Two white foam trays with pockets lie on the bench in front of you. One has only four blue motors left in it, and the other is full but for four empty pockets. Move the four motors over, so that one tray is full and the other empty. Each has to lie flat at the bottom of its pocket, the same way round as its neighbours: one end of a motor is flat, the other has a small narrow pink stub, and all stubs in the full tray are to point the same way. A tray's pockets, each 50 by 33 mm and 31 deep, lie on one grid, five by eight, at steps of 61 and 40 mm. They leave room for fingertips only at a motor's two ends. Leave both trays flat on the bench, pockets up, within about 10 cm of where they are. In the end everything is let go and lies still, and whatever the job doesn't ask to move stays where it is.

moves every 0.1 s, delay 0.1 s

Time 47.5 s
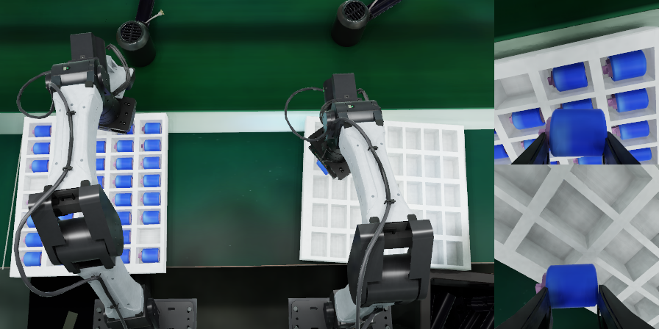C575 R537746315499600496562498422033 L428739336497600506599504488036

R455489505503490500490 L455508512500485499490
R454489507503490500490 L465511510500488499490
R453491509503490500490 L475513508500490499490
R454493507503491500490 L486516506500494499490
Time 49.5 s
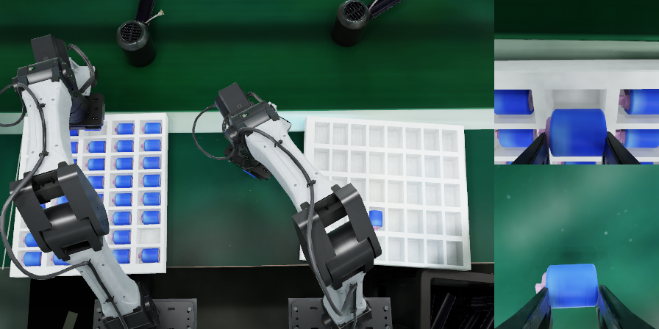C575 R504755316501600495585497448033 L416746338497600504600503502036

R494501499501497500490
R494500499
R494500499
R495500499
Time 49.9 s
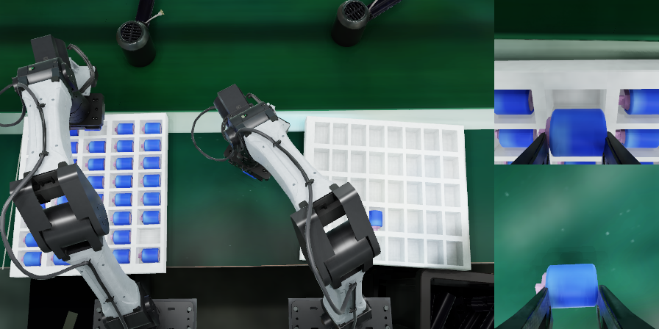C575 R503755315501600495586497449032 L416746338497600504600503502036

R496500500
hold
hold
hold
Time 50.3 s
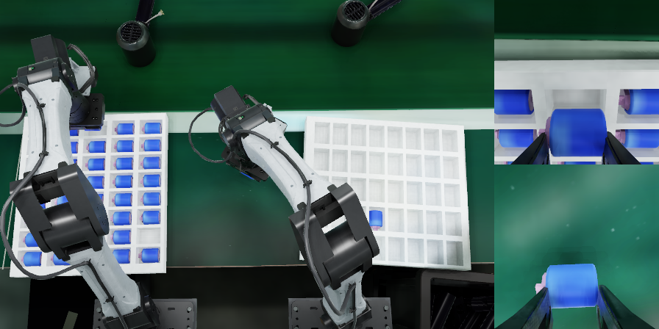C575 R502755315500600496587498450033 L416746338497600504600503502036

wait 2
R500502500 L500502501
R500504500 L500505501499500499490
R501505500 L500508500
R501506500 L500511500498500499490
R501506500 L500511500497500499490
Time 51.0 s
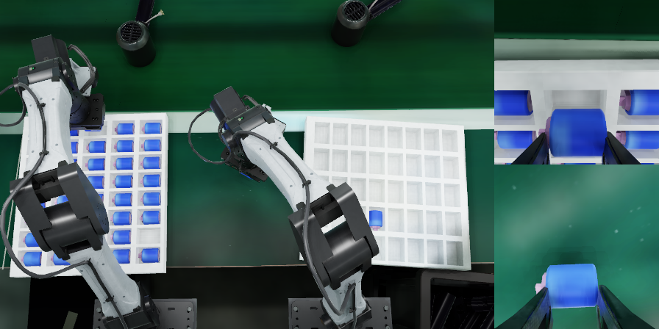C575 R502757315500600496587498450033 L416748338497600503600503502036

R501506500 L500512500
R501505500 L499512501
R501505500 L499510501499500499490
R501505499 L499511501
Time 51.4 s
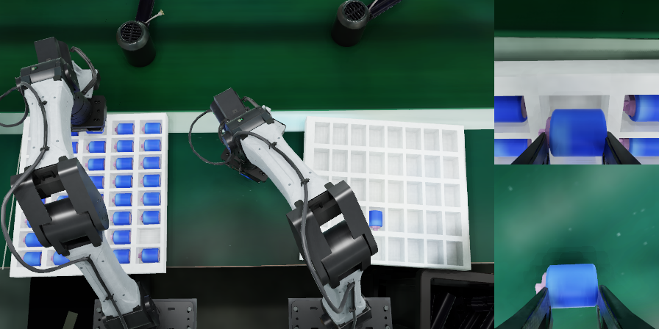C575 R502758315500600496587498450033 L416750338498600501600502502036

R501505499 L500513500498500499490
R501504500 L500513500
R501503500 L500514500497500499490
R501502500 L500514500
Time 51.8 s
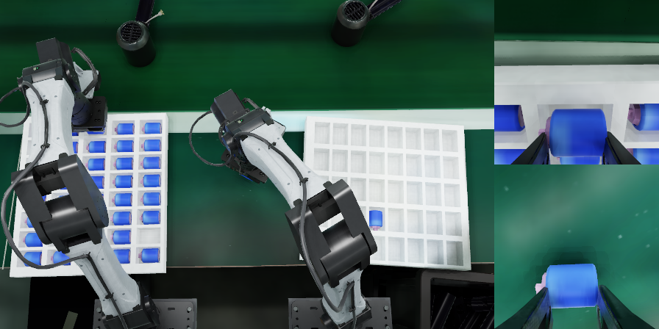C575 R502759315500600496587498450033 L416754338498600499600502502036

R501502500 L499514501
R501502500 L499511502
L499508502
L499506500
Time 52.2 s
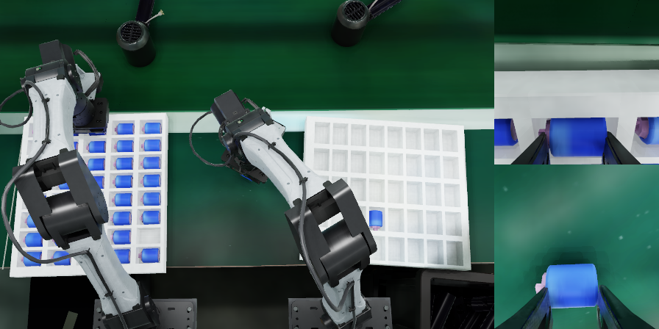C575 R502760315500600496587498450033 L416756339499600499600502502036

L500505500
L500505499
L500505499
L500505499
L500505499
L500504499
L500503499
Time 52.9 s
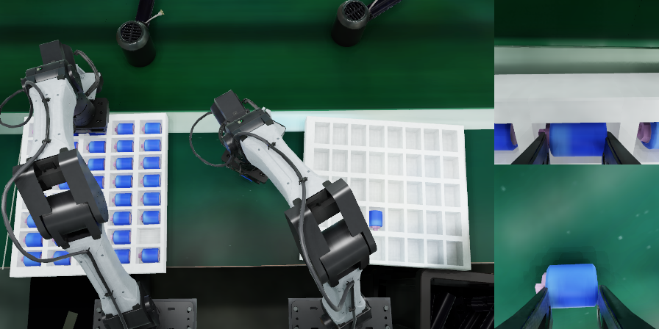C575 R502760315500600496587498450033 L416757339499600498600501502036

hold
hold
hold
R501500501500500500528 L500500500499500500514
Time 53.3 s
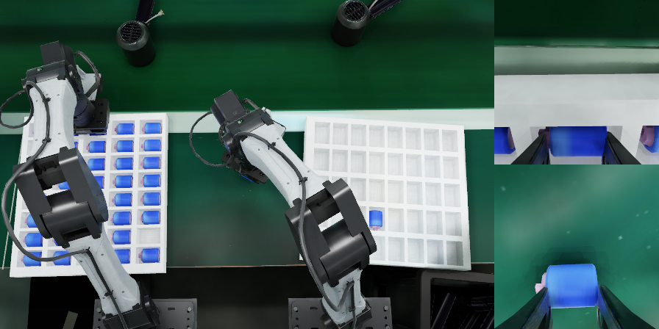C575 R502760315500600496587498450033 L416757339499600498600501502036

R501500501500500500528 L500500500499500500506
R501500500500500500517
hold
hold
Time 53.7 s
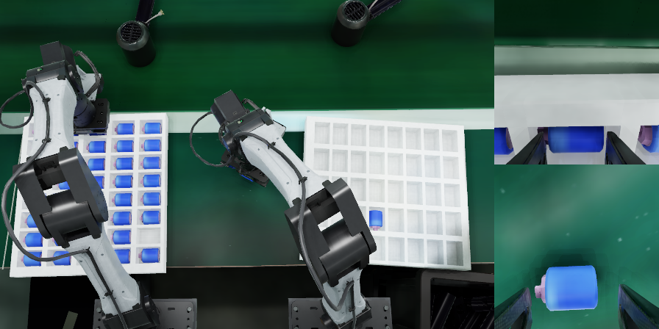C575 R502760315501600496587497450059 L416757339499600498600501502040

hold
R498482502501500501500 L499486503503500501500
R496464505502500502500 L499472504506500502500
R499460506503494503500 L506468502506502502500
R501460509506489504500 L514464499506504501500
R511467500505481504488 L526463495506506501500
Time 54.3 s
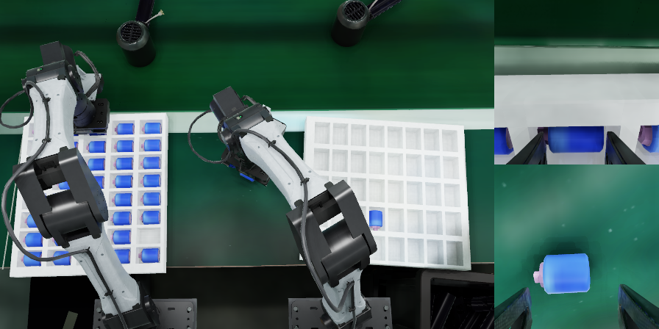C575 R503755314502600493589495454059 L416757339499600498600501502040

R520471498505477504488 L538462490506508501500
R528476493504474503494 L549464487505510500500
R531484489502472502500 L557475488504510498500
R530488487501470502500 L551486485502508498500
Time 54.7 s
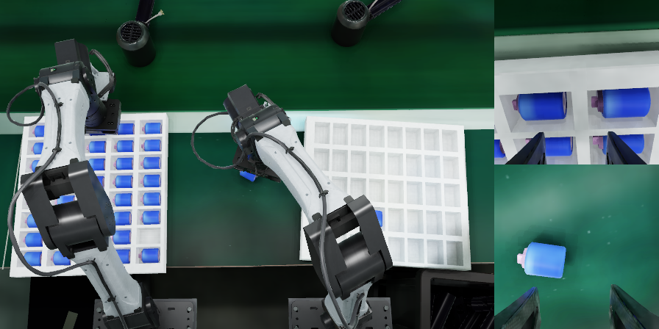C575 R512750311502600495598497479048 L429750335497600499600503492041

R531489487501470502500 L545489484502507499500
R530488487502469502500 L545486486503507499519
R529488488502469502500 L545485488504507499519
R529489489503469502500 L545485487504506499510
